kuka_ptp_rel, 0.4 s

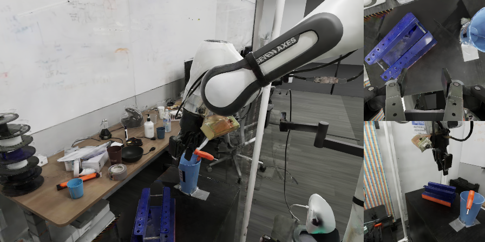R joints -3 -20 2 -146 6 141 7, 478 4 217, 24 6 -97, -20 -97 -11, 51. Camera 192 527 581, 45 -81 -37, -88 -48 0

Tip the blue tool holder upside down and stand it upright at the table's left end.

PTP_REL {A1 -1.02, A2 8.65, A3 6.89, A4 5.36, A5 -3.08, A6 -3.01, A7 30.90}
GRIP(50.4)
